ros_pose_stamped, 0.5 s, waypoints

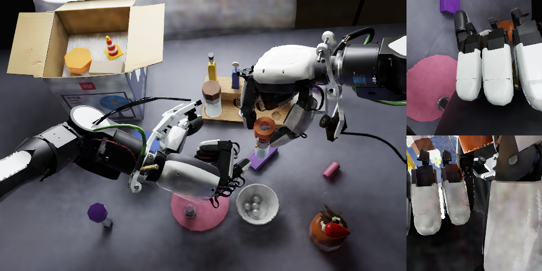R 468 -52 101, -65 58 -49, -67 -74 1, 31, tips 40 99 68, 43 42 73, 22 73 5, 37 71 -9, 48 71 -25. L 474 13 51, 52 -23 -82, -65 -73 -21, 87, tips 39 -130 73, 40 -17 78, 22 -72 11, 34 -72 -3, 47 -70 -18. Camera 136 -7 712, 47 7 -88, 1 -100 -8
right_pose: {position: {x: 0.4675, y: -0.0519, z: 0.1013}, orientation: {x: -0.804, y: 0.312, z: 0.475, w: 0.176}}
right_gripper: {position: 0.0314}
right_thumb: {thumb_x: 0.0397, thumb_y: 0.0991, thumb_z: 0.0681}
right_index: {index_x: 0.0430, index_y: 0.0421, index_z: 0.0734}
right_middle: {middle_x: 0.0221, middle_y: 0.0735, middle_z: 0.0047}
right_ring: {ring_x: 0.0367, ring_y: 0.0714, ring_z: -0.0091}
right_little: {little_x: 0.0484, little_y: 0.0705, little_z: -0.0253}
left_pose: {position: {x: 0.4737, y: 0.0131, z: 0.0507}, orientation: {x: 0.882, y: -0.366, z: 0.297, w: 0.006}}
left_gripper: {position: 0.0868}
left_thumb: {thumb_x: 0.0394, thumb_y: -0.1298, thumb_z: 0.0729}
left_index: {index_x: 0.0400, index_y: -0.0167, index_z: 0.0781}
left_middle: {middle_x: 0.0219, middle_y: -0.0723, middle_z: 0.0109}
left_ring: {ring_x: 0.0345, ring_y: -0.0717, ring_z: -0.0032}
left_little: {little_x: 0.0471, little_y: -0.0701, little_z: -0.0182}

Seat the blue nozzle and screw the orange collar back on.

right_pose: {position: {x: 0.4682, y: -0.0519, z: 0.0841}, orientation: {x: -0.804, y: 0.307, z: 0.477, w: 0.178}}
right_gripper: {position: 0.0219}
right_thumb: {thumb_x: 0.0398, thumb_y: 0.0995, thumb_z: 0.0682}
right_index: {index_x: 0.0430, index_y: 0.0420, index_z: 0.0734}
right_little: {little_x: 0.0483, little_y: 0.0705, little_z: -0.0254}
left_pose: {position: {x: 0.4737, y: 0.0129, z: 0.0507}, orientation: {x: 0.882, y: -0.365, z: 0.297, w: 0.006}}
left_gripper: {position: 0.0911}
left_thumb: {thumb_x: 0.0398, thumb_y: -0.1283, thumb_z: 0.0730}
left_index: {index_x: 0.0400, index_y: -0.0169, index_z: 0.0781}
left_ring: {ring_x: 0.0344, ring_y: -0.0717, ring_z: -0.0033}
